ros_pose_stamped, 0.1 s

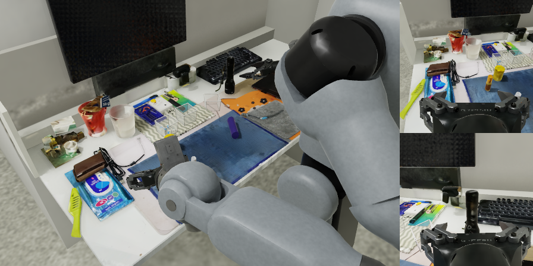R 528 -299 125, 90 23 -38, 24 -97 -1, 102. L 300 333 188, 78 -24 -57, -27 -96 3, 102. Camera -167 614 750, 55 -53 -65, -69 -73 0
right_pose: {position: {x: 0.5279, y: -0.2995, z: 0.1246}, orientation: {x: -0.825, y: -0.097, z: -0.552, w: 0.073}}
right_gripper: {position: 0.1018}
left_pose: {position: {x: 0.3000, y: 0.3334, z: 0.1882}, orientation: {x: 0.879, y: -0.115, z: 0.456, w: 0.076}}
left_gripper: {position: 0.1018}

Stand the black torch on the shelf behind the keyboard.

right_pose: {position: {x: 0.5403, y: -0.2952, z: 0.1227}, orientation: {x: -0.825, y: -0.101, z: -0.552, w: 0.071}}
